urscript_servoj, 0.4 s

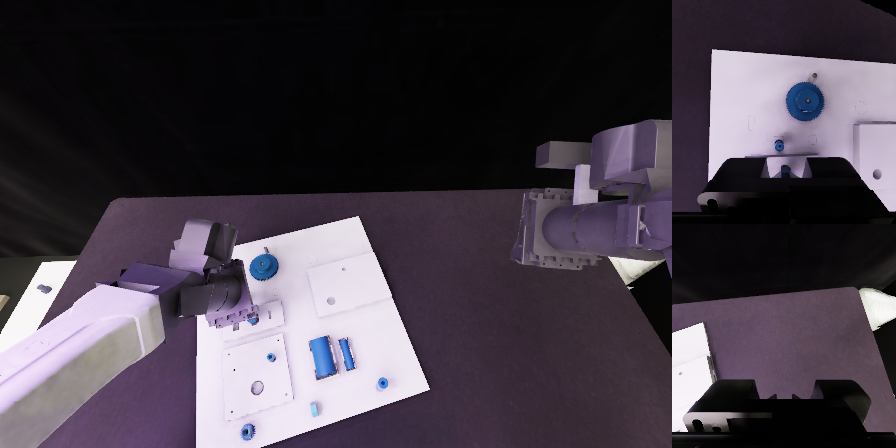R joints -10 89 80 -47 1 0, 362 -315 169, 56 -11 -82, -18 -98 1, 21. L joints -16 101 67 -34 -4 -29, 348 143 38, 38 -4 -92, 21 -97 13, 9. Camera 166 -20 565, 58 -2 -81, -7 -100 -3
servoj([-0.1704, 1.5450, 1.3951, -0.8130, 0.0092, 0.0032]) # right
rq_move(182) # right
servoj([-0.2716, 1.7625, 1.1727, -0.5938, -0.0639, -0.4981]) # left
rq_move(223) # left

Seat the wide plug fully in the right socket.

rq_move(183) # right
servoj([-0.2935, 1.7798, 1.1752, -0.6074, -0.0933, -0.5012]) # left
rq_move(255) # left
